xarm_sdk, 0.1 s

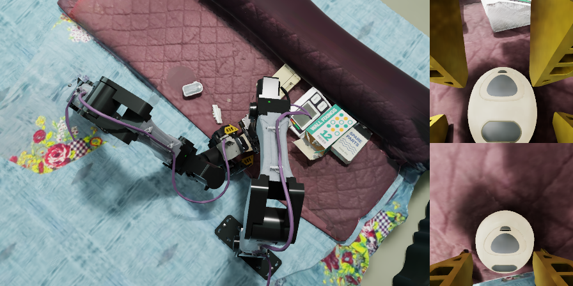R 239 -117 41, -10 3 -99, -33 -94 1, 43. L 208 -107 12, 86 -30 -41, -33 -94 -1, 80. Camera 34 -156 1038, 12 11 -99, 67 -75 0
right.set_servo_cartesian([238.9, -117.2, 41.3, 179.5, 5.8, -19.5])
right.set_gripper_position(395)
left.set_servo_cartesian([208.0, -106.6, 12.3, -179.3, -66.1, -20.0])
left.set_gripper_position(728)

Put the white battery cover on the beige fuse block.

right.set_servo_cartesian([238.1, -119.2, 34.6, 179.5, 5.8, -19.5])
right.set_gripper_position(392)
left.set_servo_cartesian([207.9, -105.2, 10.4, -177.8, -65.5, -21.8])
left.set_gripper_position(731)
